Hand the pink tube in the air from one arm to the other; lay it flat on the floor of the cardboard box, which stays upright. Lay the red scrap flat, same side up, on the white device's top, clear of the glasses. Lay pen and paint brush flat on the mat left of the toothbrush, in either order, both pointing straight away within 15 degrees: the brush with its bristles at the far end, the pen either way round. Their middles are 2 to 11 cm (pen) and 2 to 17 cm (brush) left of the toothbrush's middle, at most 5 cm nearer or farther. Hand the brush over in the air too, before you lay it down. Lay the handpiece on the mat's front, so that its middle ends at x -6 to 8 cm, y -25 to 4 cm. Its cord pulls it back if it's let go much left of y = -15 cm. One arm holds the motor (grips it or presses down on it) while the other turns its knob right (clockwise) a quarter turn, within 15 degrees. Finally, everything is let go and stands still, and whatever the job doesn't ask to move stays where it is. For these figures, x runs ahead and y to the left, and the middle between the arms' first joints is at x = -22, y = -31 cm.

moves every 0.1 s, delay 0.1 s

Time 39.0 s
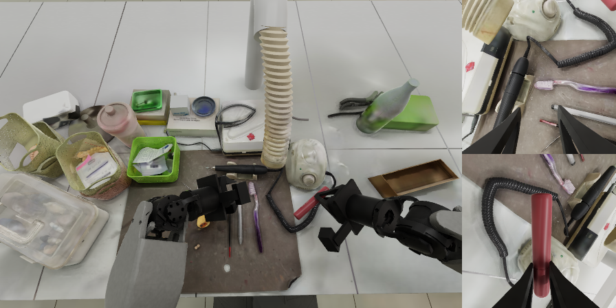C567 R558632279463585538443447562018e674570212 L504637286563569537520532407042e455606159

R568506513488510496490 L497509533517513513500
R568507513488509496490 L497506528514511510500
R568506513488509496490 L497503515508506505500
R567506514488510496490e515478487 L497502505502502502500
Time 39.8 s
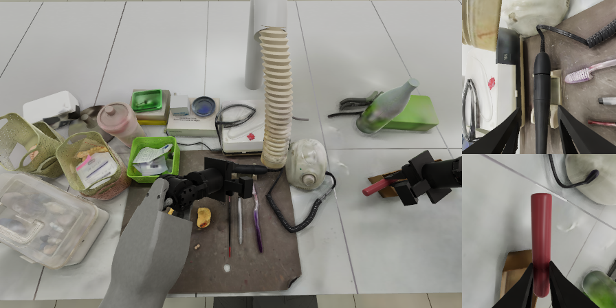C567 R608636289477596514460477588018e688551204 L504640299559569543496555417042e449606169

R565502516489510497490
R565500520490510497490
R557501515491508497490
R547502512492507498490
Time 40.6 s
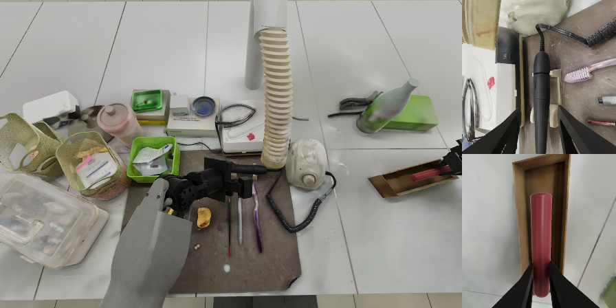C567 R643637298484599497476499597018e690546205 L504640299559569543496555417042e448606169

R498506494
R498504496
hold
hold
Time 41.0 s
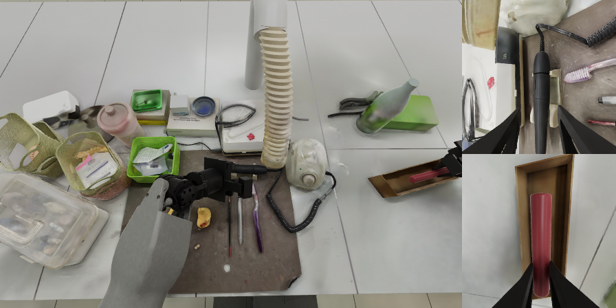C567 R642639296483599496476500597018e690547204 L504640299559569543496555417042e449606170

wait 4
R504510501 L507509505
R507520503 L513518511
R505527502 L518522515
R502527499 L522519517
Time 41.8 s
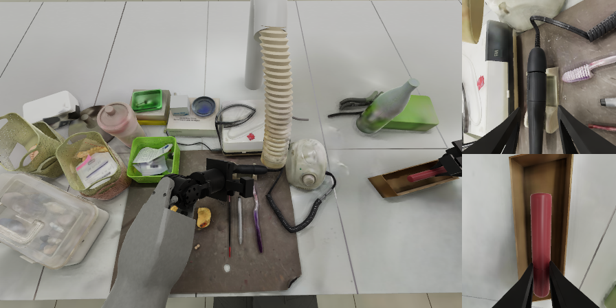C567 R644642298484599497475499597018e689549205 L506646300558570542496554416042e450607171

R499525498 L517514514
R499522499 L512510511
R499521500 L506503506
R500521499 L502500504
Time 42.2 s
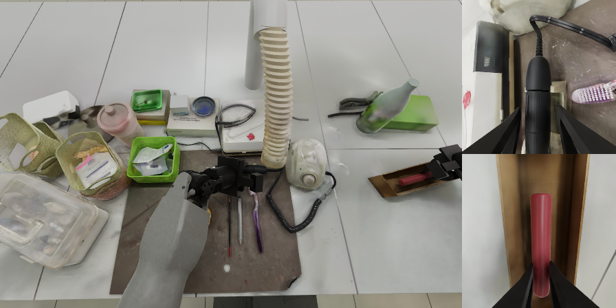C567 R644651298483599497475499597018e687553206 L512652304558570542496554416042e455609176

R499514498 L501498502501501500460
R499506498 L502498502501501500460
L501499502501500500473
L501499501501500500473
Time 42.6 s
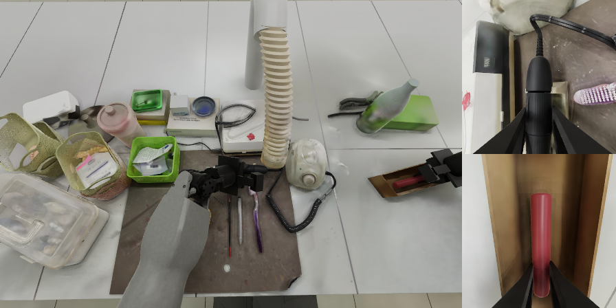C567 R644656297483598496475500597018e685556207 L512652305558570542496554416029e455609176

L501499501501500500473
R500500501500499500514
R501500501500499500510
R500500500500500500509
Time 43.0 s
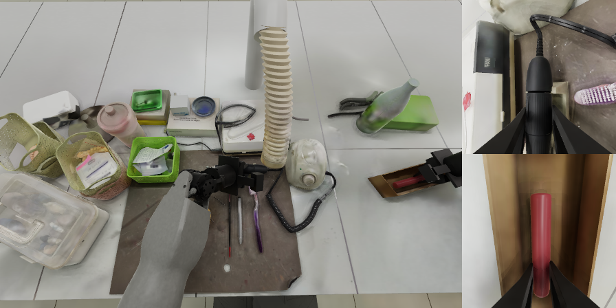C567 R644656297483598496475500597022e685556207 L512652305558570542496554416029e455609176

hold
hold
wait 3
L500487494
L499474488
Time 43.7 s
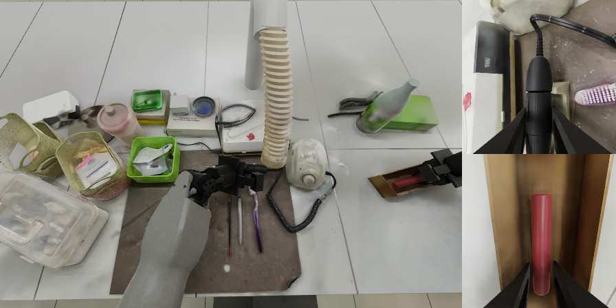C567 R644656297483598496475500597026e685556207 L512651305558570542495555416029e455609175

R500487500 L500472469496495498490
R500487500 L499483474495494498490
R501479500 L501491461492493497490
R501485502 L503496470494495497490
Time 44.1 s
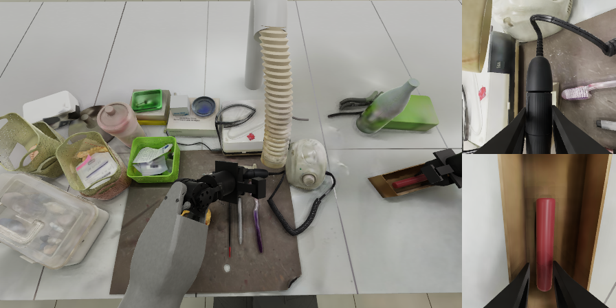C567 R643653296483598495474500597026e686554206 L511644296556571543501551414029e454607167

R502476502 L506492462491489495490
R502482502 L504497472491490496490e506496474
R501475502 L506495462489487495490e511494465
R501482502 L505498470491491496490
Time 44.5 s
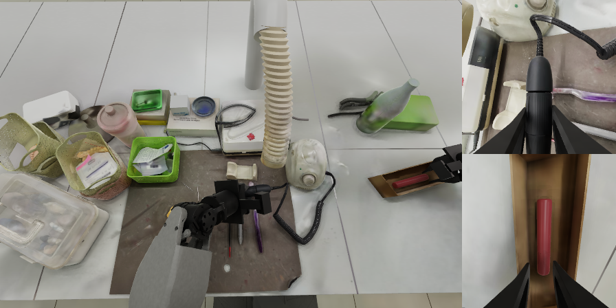C567 R643646296483598495474500597026e688551205 L512643284554574541515540409029e457606155

R487480505500502503500 L504499461488487496490
R486487505500502503500 L505501470490490496490
R476484507500502505500 L507499461489487494490
R482489505500501504500 L505501469491490496490
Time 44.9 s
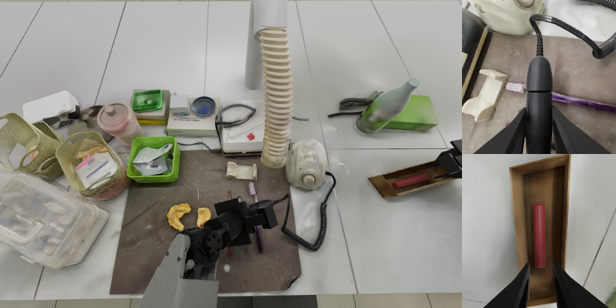C567 R641640297481598495477500597026e689549205 L513643271551577539531526409029e462603143

R467490508500503507496 L504503461488486495490
R475495507501503505500e493513503 L505505469490490496490
R461495509500503508500e489520505 L507506459487486494490
R449496508499504510500 L507511447483481493490
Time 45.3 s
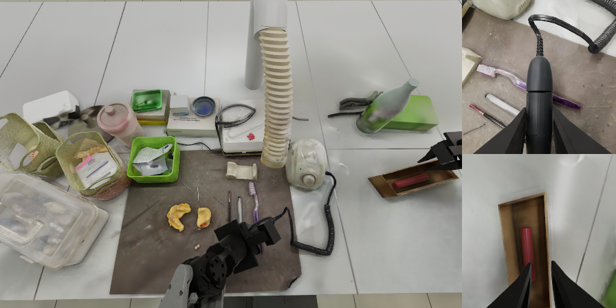C567 R631636302473596498481497598023e687553207 L514645258548580536547511413029e470598131

R438497507498506512500 L506514436481477492490
R434494510499506513494 L510520442483482492490e539470455
R436492512500506513494 L509521454486486493490e531476468
R439492513500506513493 L504518477493493497490
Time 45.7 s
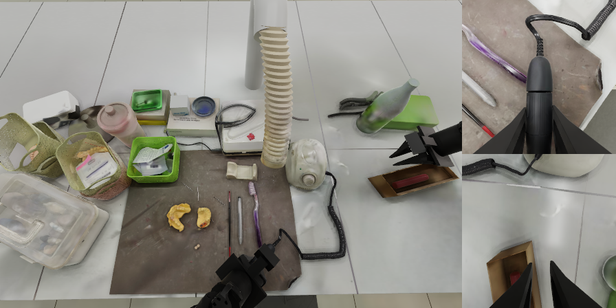C567 R609634305458591498490497599019e680561211 L516651239546583531567490427029e482590116

R438493512499505513500 L500515494498497499490
R437493511499505513495 L500507501
R437492512499506513500e467535509 L499503501
R439492512499507512500e465535507 L499502499
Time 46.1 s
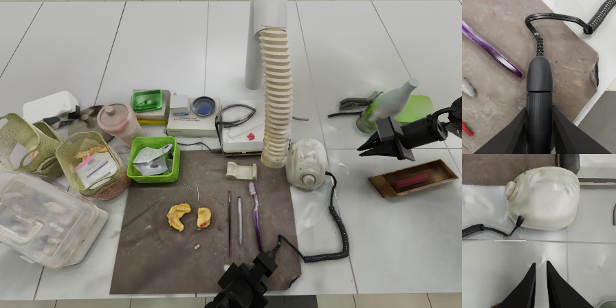C567 R585630310443582502499497600012e671572216 L517655236547583531570486430029e486587113

R437495510498506513500 L499502498
R445497506498504511500 L499502498
R455497506499504509500 L499502499e495501501
R476497504500503505500 L499502499e494501501
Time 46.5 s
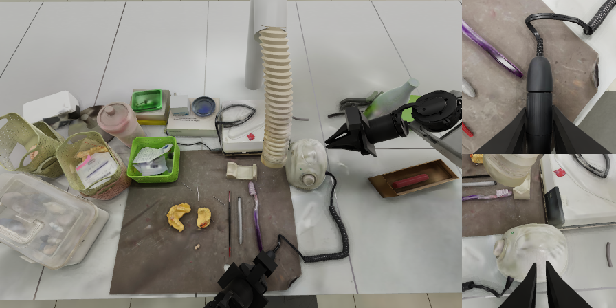C567 R563628314432573505506499600011e659582219 L517655236547583531570486430029e486587113

R494499502 L500502499
R503500501 L499501499
R503500502
R502500501
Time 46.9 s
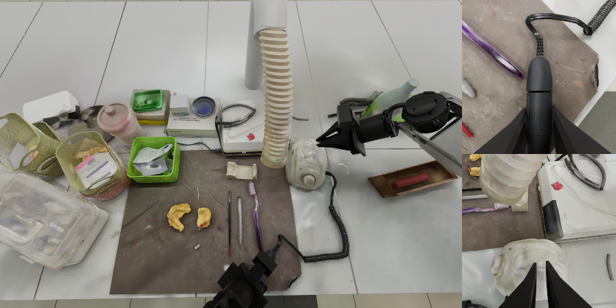C567 R559627315430571507508499600011e656585220 L517655236547583531570486430029e486588113

hold
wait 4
R500508500 L500501500500500500518
R500515500 L500501500500500500518
R500518500 L500500500500500500516
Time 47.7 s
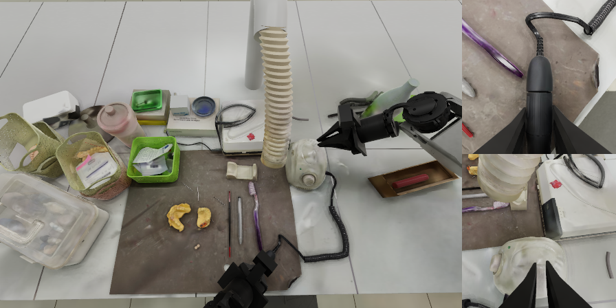C567 R560628315430571507509499600011e656585219 L516656236546584530571486431036e485588113

R499516499 L504495501
R496512499 L497485498
R497510499 L491476494
R498508500 L497474504507506503500
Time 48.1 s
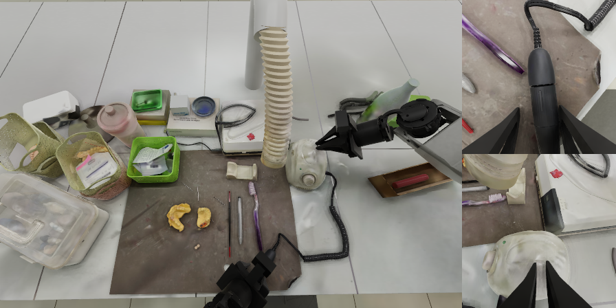C567 R561633315430571507510499600011e655586219 L515654235546583530571486431045e484587113

R498509499 L509478516513512507500
R498508499 L525483532519517509500
R498507499 L529487542522519511500
R498507499 L531489547523520512500
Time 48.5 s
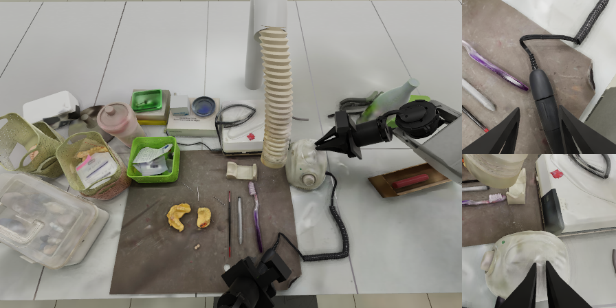C567 R560634315429570507509499600011e655586219 L520647242543582538558507419045e477589115

R498507499 L531492546523519512500
R498507500 L530493546523519512500
R498507499 L532492544522519511500e476524548
R498507499 L531492546522520511505e477523552
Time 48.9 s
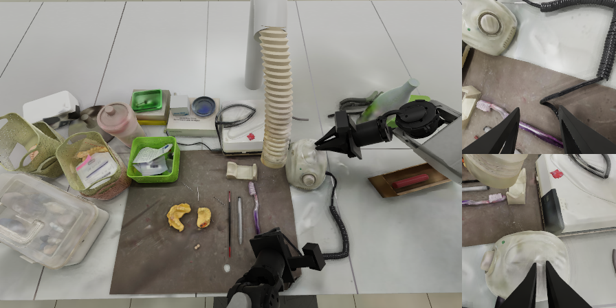C567 R560634315429570507509499600011e655586219 L533644258542575552532541415045e470598130

R498507499 L530492548523520512505
R498507499 L529492547523519512500
R498507499 L520493531515512508500
R498507499 L521493530514512507500
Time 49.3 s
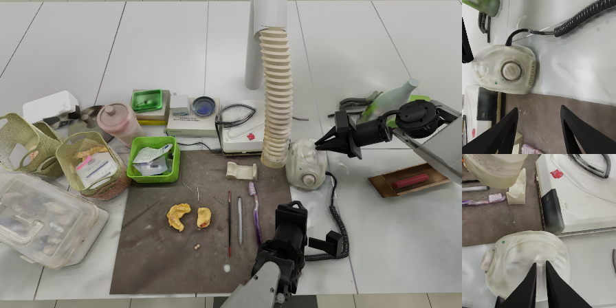C567 R560634315429570507509499600011e655586219 L545641274546565561503567426049e463605148

R498507499 L521496528515513508500
R498507499 L524497529515514508500
R498507499 L511494521509507504500
R498507499 L502496510503502502500
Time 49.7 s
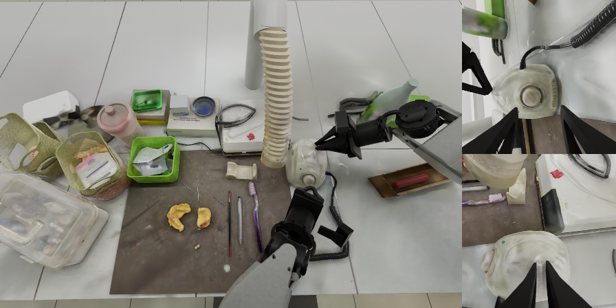C567 R560634315429570507509499600011e655586219 L553640284550557565485579441049e462608160

R498507499
R498507499 L502501497
R498507499 L502500498
R498507499 L501500498
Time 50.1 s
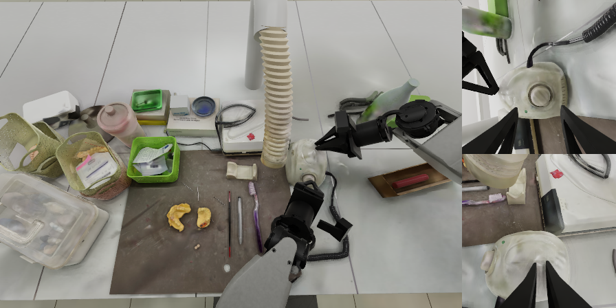C567 R560634315429570507509499600011e655586219 L553639286550557565484580442049e462609162

R498507500
R498507499
R498507499
R498507499
R498507500
R498507499
R498507499
R498507499 L503506508500500500496
R498507499 L505512516
R498507499 L506514520500500500495
R498507499 L507508522
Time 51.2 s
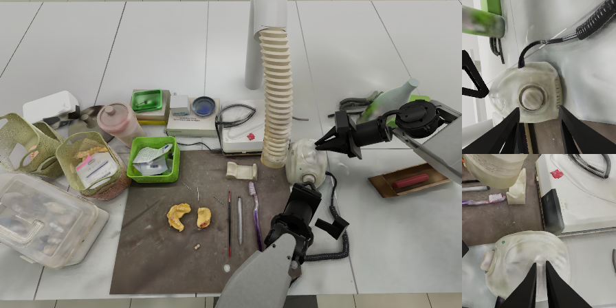C567 R560634315429570507509499600011e655586219 L553644288549559564483579441044e463609164

R498507499 L506506517
R498507500 L504505513
R498507499 L502502507
R498507499 L501500503
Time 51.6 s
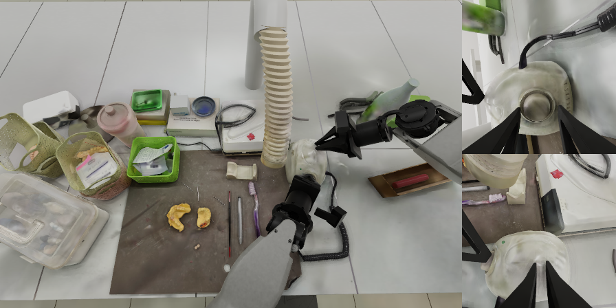C567 R560634315429570507509499600011e655586219 L555646294549558565483580442043e466611169

R498507499 L501499502500500499476
R498507500 L501499502500500499476
R498507499 L501500501500500499487
R498507499 L501500500500500499490
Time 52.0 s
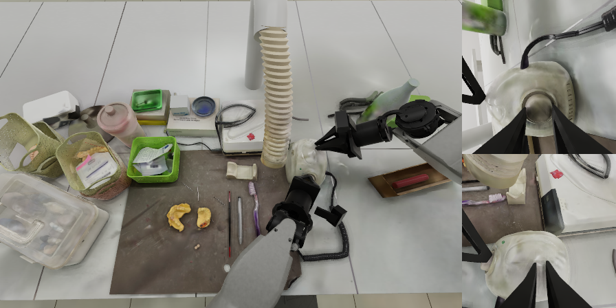C567 R560634315429570507509499600011e655586219 L555646294550557565484580442029e466611170

R498507499 L502500500500500499490
R498507499 L502500500500500499490
R498507499
R498507499
R498507499
R498507499
R498507498 L500500500502506507490
R498507498 L500500500504511515490
R498506498 L501500499506518523490
R498507498 L500500499507521526490
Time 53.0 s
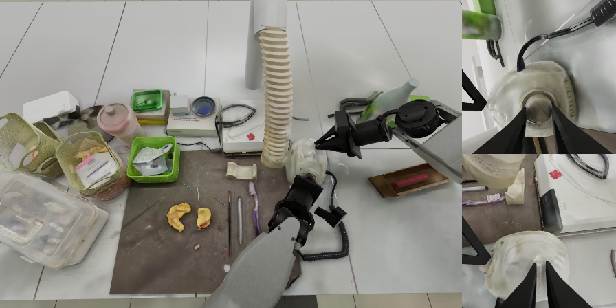C567 R560634316429570507509498600011e654586219 L556646294548561563469579448029e463610174

R499506498 L498501499507522528490
R498507498 L498501500507522528490
R498507498 L497501500507521528490
R498507498 L497501500507521528490
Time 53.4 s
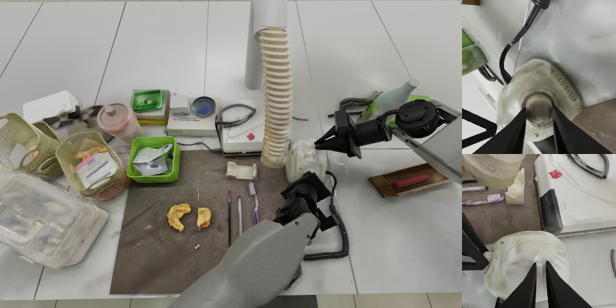C567 R560634316429570507509498600011e654586219 L556646294541572557428564471029e454608189

R498507497 L497501500507522528490
R498506497 L498501500507522527490
R498507498 L498501500507521527490
R499507498 L498501500508521527490
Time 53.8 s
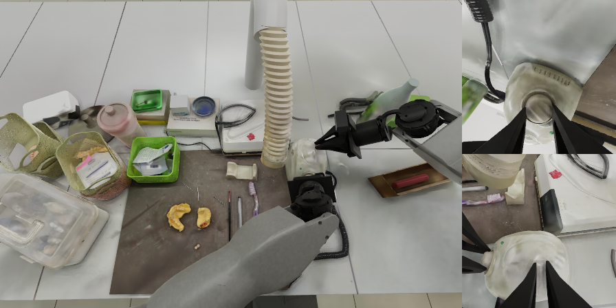C567 R560634316429570507509498600011e654586219 L556645294528579554405532501029e451605203

R499507498 L497501500506518524490
R498507498 L497501500505515520490
R498507497 L497501499503508511490
R499507498 L497502499501503504490
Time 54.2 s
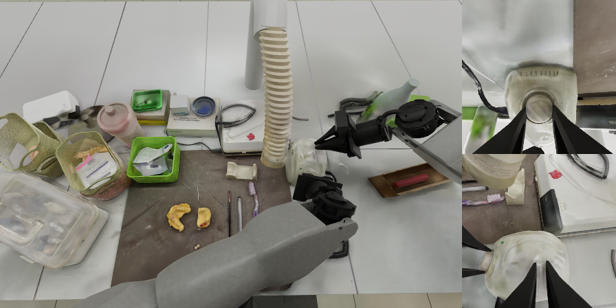C567 R560634316429570507509498600011e654586219 L556645294516581556403502525029e451603213

R499507498 L497502499500500500518
R499507497 L497502499500500500518
R499507498 L497502499500500501514
R499507498 L498500500
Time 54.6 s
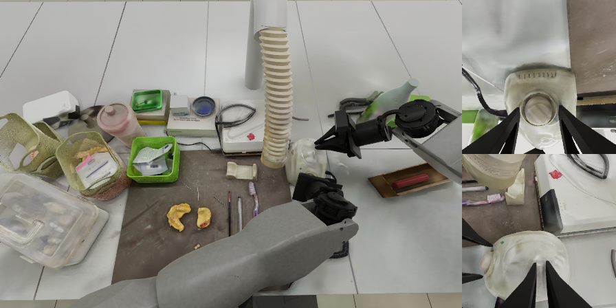C567 R560634316429570507509498600011e654586219 L555646294515582555404500526045e450602214

R499507498
R498506498
R499507497
R499507498
R498507497
R499495498 L497492489
R499483498 L494484479
R512477492500499500516 L493479471
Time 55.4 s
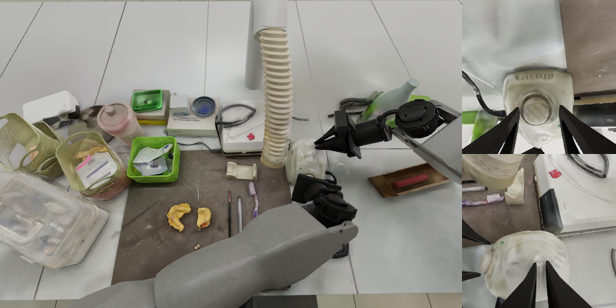C567 R560634316430571508510499600011e655586218 L554645292515582556403499526045e449602213

R526473488500499501516 L493480470
R538482488500500499528 L496488482
R538492488500500498520 L498496494
R520497491500499500511
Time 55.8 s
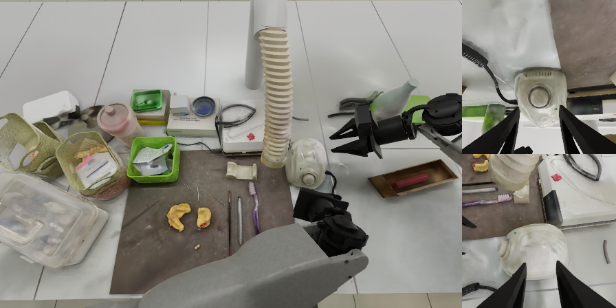C567 R569626312430571508510499599039e662582215 L553638282516582555404500527045e445602208

R505499494 L499499502
R495497497
R496496498
R498496499
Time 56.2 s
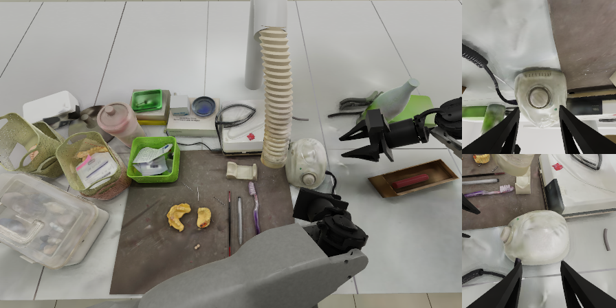C567 R574626311430571508510499600044e665580212 L552638282516582555404500527045e445602208

R499498499
hold
hold
hold
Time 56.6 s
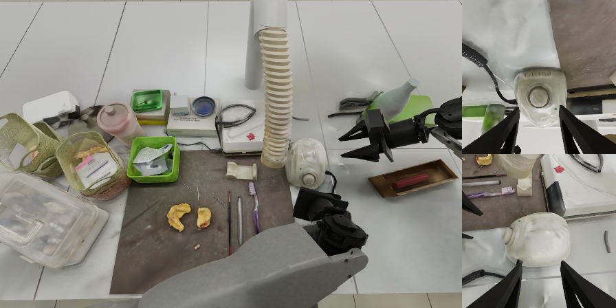C567 R573626310430571507509499600044e665580212 L552638283516582555404500527045e445602208

hold
hold
hold
hold
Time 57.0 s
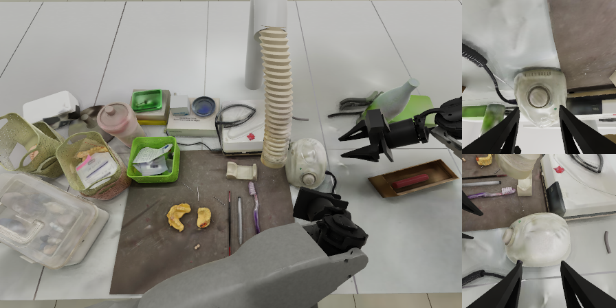C567 R573626310430571507509499600044e665580212 L552638283515582555404500527045e445602208

hold
hold
hold
hold
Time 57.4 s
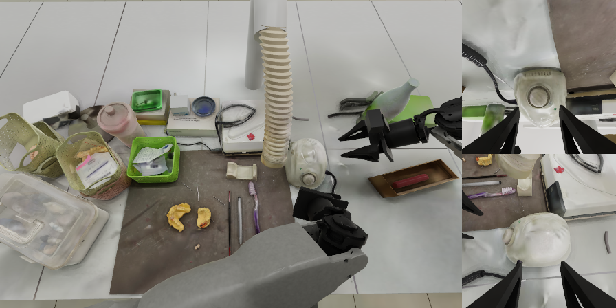C567 R573626310430571507509499600044e665580212 L552638283515582555404500527045e445602208

hold
hold
hold
hold
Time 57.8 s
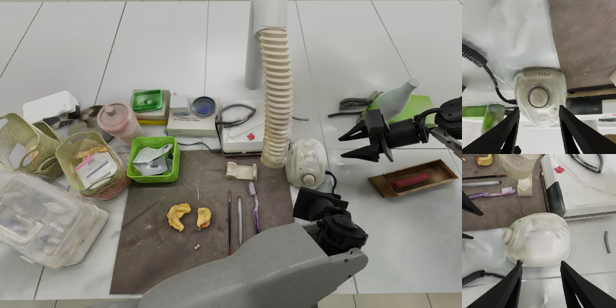C567 R573626310430571507509499600044e665580212 L552638283515582555404500527045e445602208

done
